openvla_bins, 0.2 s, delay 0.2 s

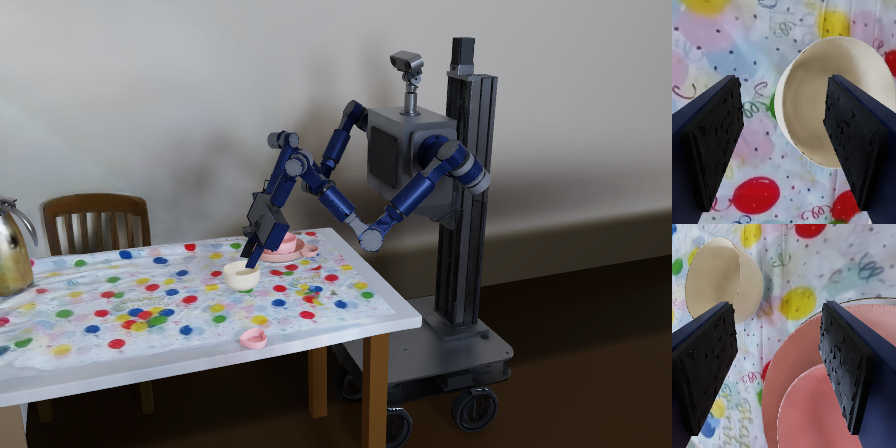R -238 5 2017, -32 90 -29, -23 23 95, 40. L -242 97 1813, -44 81 39, -38 -57 73, 39. Base. Camera 825, 0 -94 -34

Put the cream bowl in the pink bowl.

119 152 111 126 133 125 119 124 138 130 145 145 135 118 128 128 128
